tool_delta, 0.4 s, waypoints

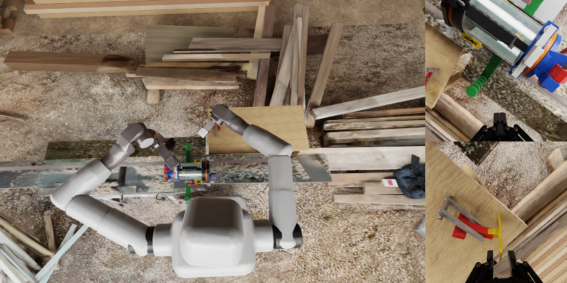R 10 1209 557, -6 92 39, -71 -31 63, 22. L -208 1086 329, 24 97 6, -78 23 -59, 0. Camera 1349, -1 95 32, 100 1 0

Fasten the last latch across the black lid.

R500500502500500500478 L500500500500500500500
